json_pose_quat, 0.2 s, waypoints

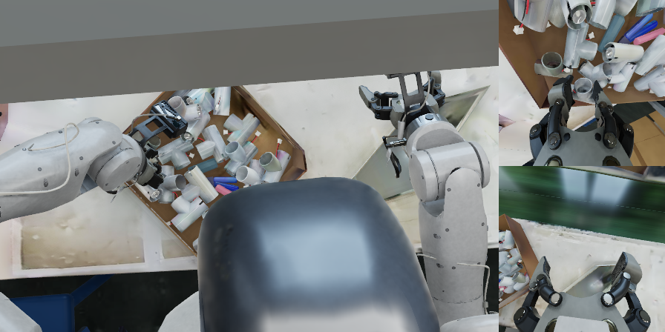R 453 -251 205, 79 10 -60, 15 -99 3, 121. L 349 202 71, 6 -18 -98, -75 -66 7, 33. Camera 126 32 1257, 18 -1 -98, -8 -100 0
{"right": {"position": [0.453, -0.251, 0.205], "rotation": [0.019, -0.892, -0.074, -0.446], "gripper": 0.121}, "left": {"position": [0.349, 0.202, 0.071], "rotation": [0.069, 0.908, -0.409, 0.063], "gripper": 0.033}}

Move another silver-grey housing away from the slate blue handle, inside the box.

{"left": {"position": [0.347, 0.203, 0.058], "rotation": [0.068, 0.908, -0.409, 0.059], "gripper": 0.019}}
